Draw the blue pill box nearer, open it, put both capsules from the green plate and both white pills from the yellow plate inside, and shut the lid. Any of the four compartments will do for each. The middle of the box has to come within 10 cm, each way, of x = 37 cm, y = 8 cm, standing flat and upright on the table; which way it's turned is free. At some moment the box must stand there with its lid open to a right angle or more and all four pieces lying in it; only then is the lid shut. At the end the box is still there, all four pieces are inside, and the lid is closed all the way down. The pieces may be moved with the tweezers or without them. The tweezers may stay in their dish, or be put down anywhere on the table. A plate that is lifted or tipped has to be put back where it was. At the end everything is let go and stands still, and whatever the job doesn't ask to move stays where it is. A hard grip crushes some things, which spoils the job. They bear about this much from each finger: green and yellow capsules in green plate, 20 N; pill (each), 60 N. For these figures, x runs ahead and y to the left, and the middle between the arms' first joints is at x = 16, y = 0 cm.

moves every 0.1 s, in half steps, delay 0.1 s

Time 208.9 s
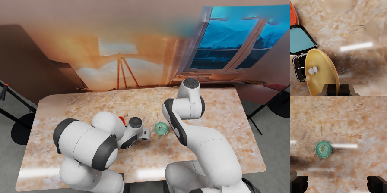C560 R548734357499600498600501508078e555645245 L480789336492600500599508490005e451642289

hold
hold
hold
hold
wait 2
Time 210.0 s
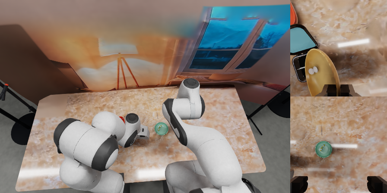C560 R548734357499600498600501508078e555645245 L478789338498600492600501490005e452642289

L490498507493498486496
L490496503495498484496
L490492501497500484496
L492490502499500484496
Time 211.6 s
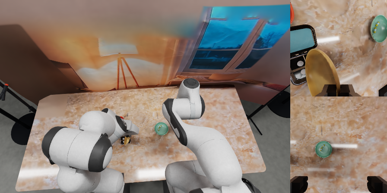C560 R548734357499600498600501508078e555645245 L470784339542589484590456492005e446640284

L490498501498500492496
L494500502
L496502504
L496502502
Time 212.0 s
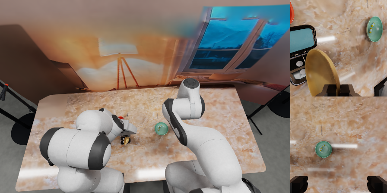C560 R548734357499600498600501508078e555645245 L469783339547587483587451493005e445640285

L496504502
L496502502
hold
hold
hold
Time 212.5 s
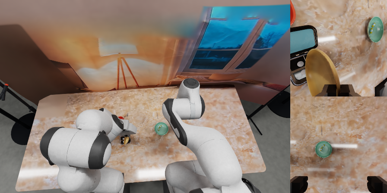C560 R548734357499600498600501508078e555645245 L469783340547587483587452493005e445640284

hold
L512476499501502512496
L524450497503502522496
L530434506504504532496
L519442515506506534496
L497474544504508532496
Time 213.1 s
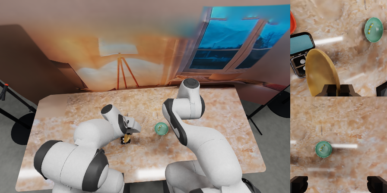C560 R548734357499600498600501508078e555645245 L473774341531594485594467489005e445639273

L484494563504508526496
L478508561503506518496
L480510561505506516496
L481508559507506516496
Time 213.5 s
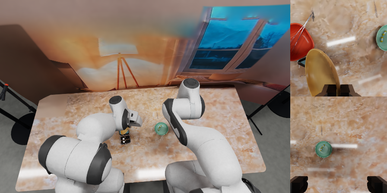C560 R548734357499600498600501508078e555645245 L470772351515598486597483483005e447640276

L476512567507506518496
L485510545505504512496
L487508545505504512496
L483506553507506514496
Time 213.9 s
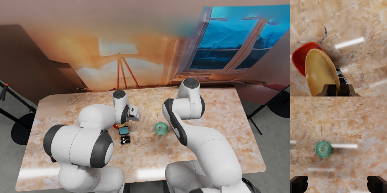C560 R548734357499600498600501508078e555645245 L465774364502600491597496478005e446641288

L476512571507508518496
L485512547505504512496
L487508543505504512496
L483506553507506514496
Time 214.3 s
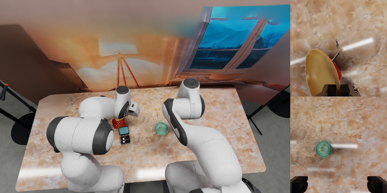C560 R548734357499600498600501508078e555645245 L462776375493600495596506474005e446643296

L476510573509506519496
L487512547505504512496
L489506543505504512496
L483504553507506514496
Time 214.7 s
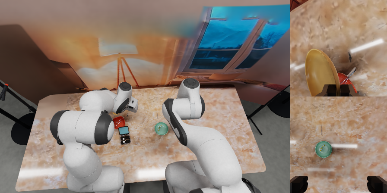C560 R548734357499600498600501508078e555645245 L457777387482598501594518470005e445647305

L476510573509506519496
L487512547505504510496
L492514542507504510496
L485518549509504513496
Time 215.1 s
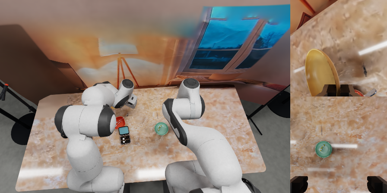C560 R548734357499600498600501508078e555645245 L453779397473596506591527468005e445651312

L483526557509504513496
L489542547506504508496
L492548540506504506496
L496542530504502504496
